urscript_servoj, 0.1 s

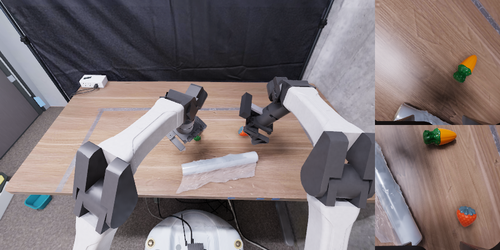R joints -5 129 120 -68 -23 -77, 484 -262 105, 23 37 -90, 95 -29 13, 74. L joints -30 130 123 -62 -15 -71, 447 -11 117, 43 4 -90, 63 -73 27, 74. Camera 38 12 641, 69 -1 -73, -2 -100 0
servoj([-0.0811, 2.2514, 2.0905, -1.1839, -0.4031, -1.3395]) # right
rq_move(0) # right
servoj([-0.5299, 2.2706, 2.1480, -1.0776, -0.2534, -1.2429]) # left
rq_move(0) # left

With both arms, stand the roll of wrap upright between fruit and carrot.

servoj([-0.0103, 2.1664, 1.9943, -1.2216, -0.2518, -1.4757]) # right
servoj([-0.4744, 2.2817, 2.1537, -1.2382, -0.0932, -1.5196]) # left
